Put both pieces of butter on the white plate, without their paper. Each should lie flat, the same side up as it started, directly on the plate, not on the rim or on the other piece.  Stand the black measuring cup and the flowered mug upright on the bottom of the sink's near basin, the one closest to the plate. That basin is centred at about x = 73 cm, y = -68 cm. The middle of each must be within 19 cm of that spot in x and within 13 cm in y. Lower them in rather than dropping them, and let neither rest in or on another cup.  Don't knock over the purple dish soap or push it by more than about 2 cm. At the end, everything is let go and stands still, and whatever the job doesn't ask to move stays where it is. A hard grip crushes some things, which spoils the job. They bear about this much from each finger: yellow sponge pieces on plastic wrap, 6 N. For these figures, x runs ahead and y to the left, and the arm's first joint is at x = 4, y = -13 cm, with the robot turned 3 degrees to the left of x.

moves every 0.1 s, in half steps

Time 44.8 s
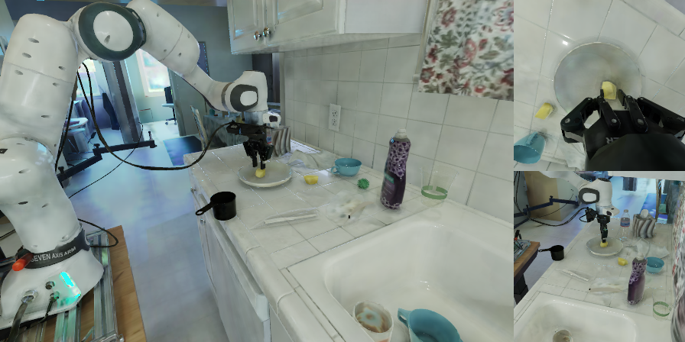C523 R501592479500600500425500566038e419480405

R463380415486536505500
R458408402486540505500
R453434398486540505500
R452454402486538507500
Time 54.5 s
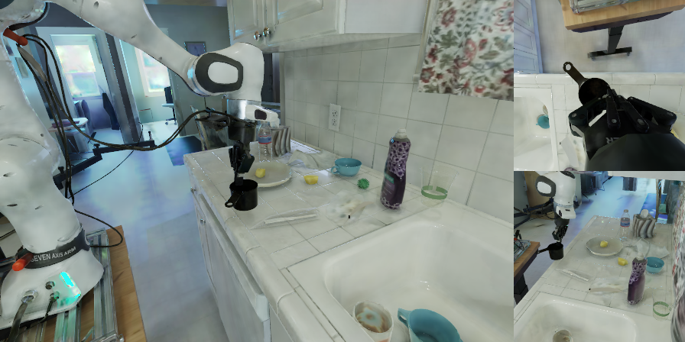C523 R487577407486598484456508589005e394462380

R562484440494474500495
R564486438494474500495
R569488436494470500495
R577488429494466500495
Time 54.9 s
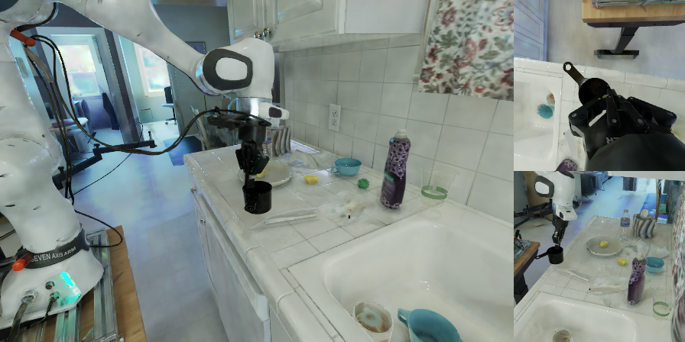C523 R495576399489598482443509582005e397463380

R566490439494474500495
R570492438494474500495
R575494435494470498495
R583494429494468498495
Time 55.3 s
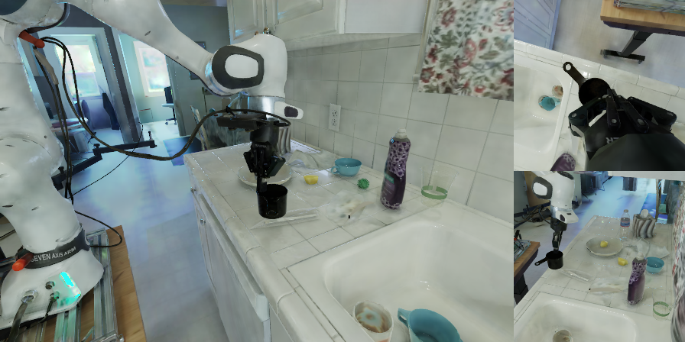C523 R503575391490598480432508573005e401464380

R572494441495474497495
R576496440497474497495
R579498438497470497495
R587500432495466497495
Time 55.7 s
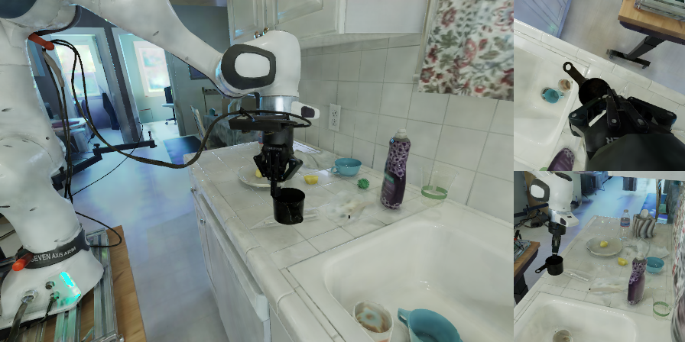C523 R512574382493598479423508563005e406466380

R576500442495472497495
R578504440495472497495
R583504439495470497495
R589504431495466497495
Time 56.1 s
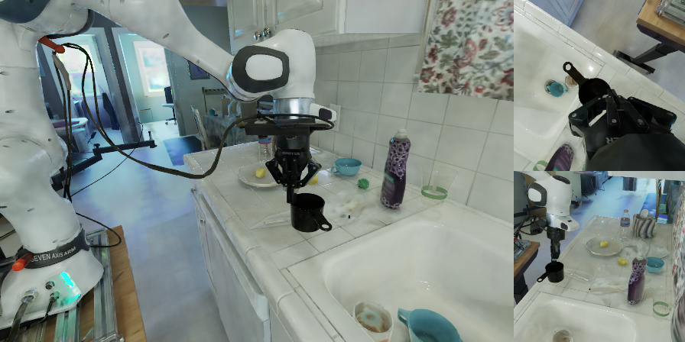C523 R521575374496598479415508551005e411468379

R576504442495474497495
R578508440495474497495
R583512439495470497495
R590514435497466497495
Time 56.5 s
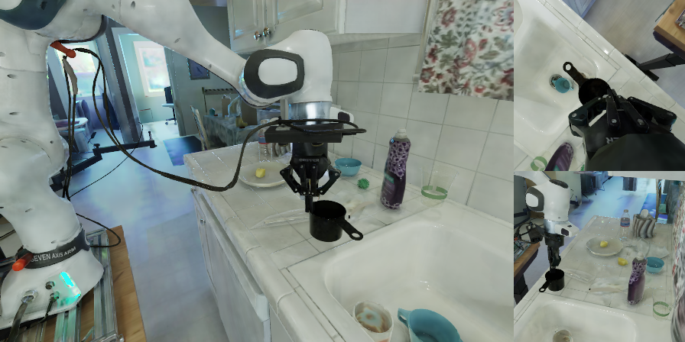C523 R530577366500598478408508539005e417471378

R577512446497474497495
R579516446497474497495
R582520449499472496495
R591526448499468496495
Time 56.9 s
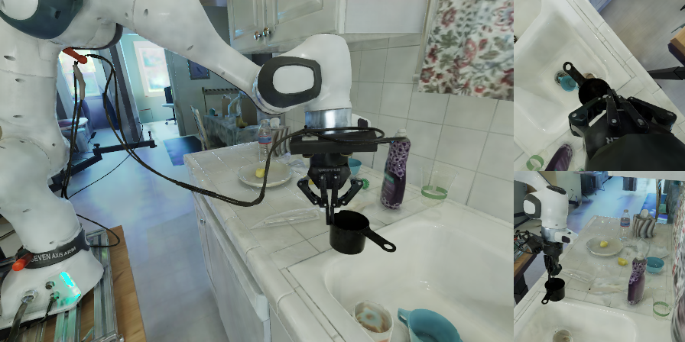C523 R539579357503597477404509525005e424475377

R578522457499474496495
R578530457501474498495
R579534459501472498495
R587540455501470496495
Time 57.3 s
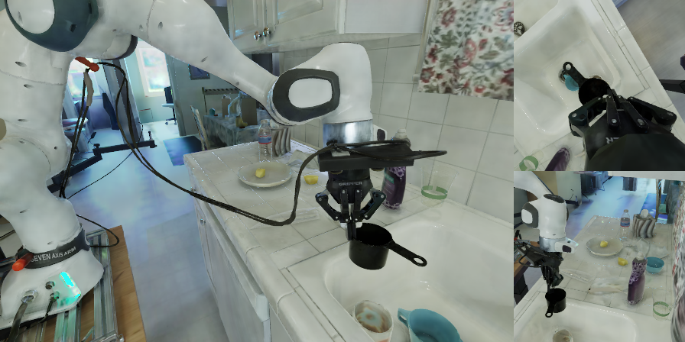C523 R547584350506597478401508512005e430481375

R576534464501476496495
R573538460501474496495
R574540456501472496495
R578544448501468496495
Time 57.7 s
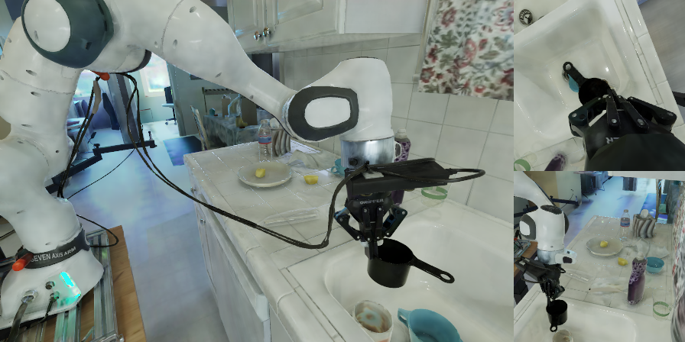C523 R555590343508597479400508498005e437487372

R567536458501474496495
R564542453501474496495
R563544451501470496495
R564550445501466496495
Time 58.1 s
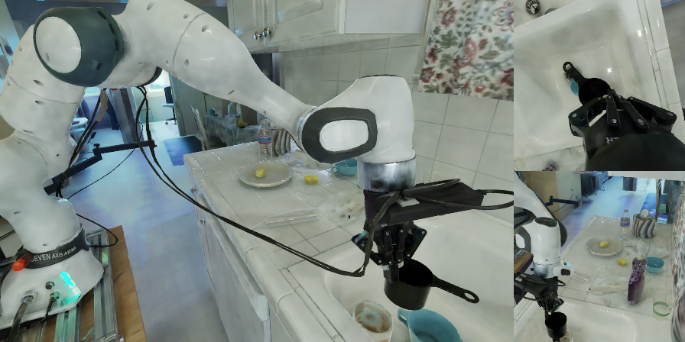C523 R560595336510597480401508486005e441493368

R556540455503474495495
R552546452503474495495
R550550451502472494495
R552556446502468494495
